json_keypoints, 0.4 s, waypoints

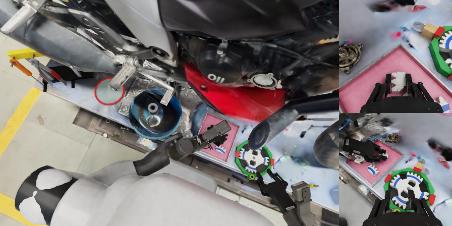R 251 -269 131, 66 54 -52, 63 -77 0, 33. L 373 -103 23, 62 -56 -55, -67 -74 0, 26. Camera 106 39 904, 28 12 -95, 38 -92 0
{"right": {"points": [171.3, -333.3, 193.9, 233.9, -248.1, 131.2, 267.5, -289.1, 131.4]}, "left": {"points": [298.9, -36.7, 89.7, 358.0, -120.5, 23.3, 388.7, -86.3, 23.3]}}

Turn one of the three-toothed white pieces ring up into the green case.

{"right": {"points": [171.4, -333.3, 193.9, 233.7, -247.9, 131.1, 267.6, -289.3, 131.4]}, "left": {"points": [298.1, -36.4, 94.4, 366.2, -110.4, 28.2, 379.5, -95.5, 28.3]}}
